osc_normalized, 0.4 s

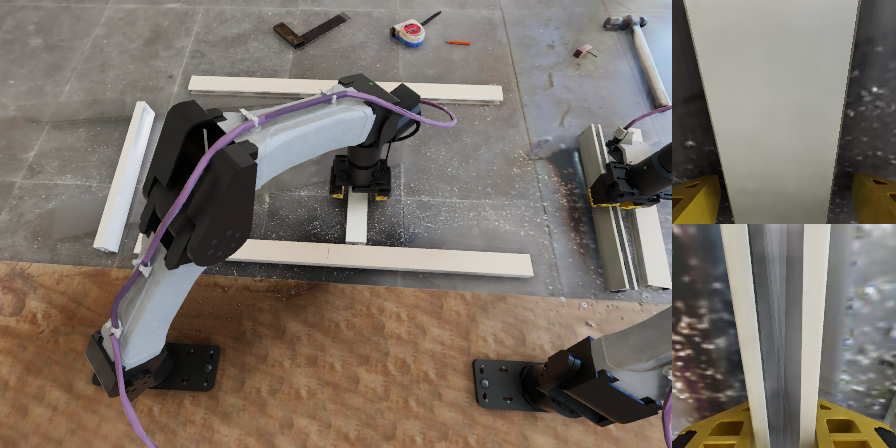R 331 -501 20, -1 1 -100, -9 -100 -1, 18. L 338 -20 13, -2 1 -100, -2 -100 -1, 63. Camera 51 1 566, 37 4 -93, 5 -100 -3

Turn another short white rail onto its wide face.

[0.011, 0.019, 0.357, -0.019, 0.006, 0.003, 1.00, 0.006, 0.000, 0.134, 0.000, 0.000, 0.000, -0.37]
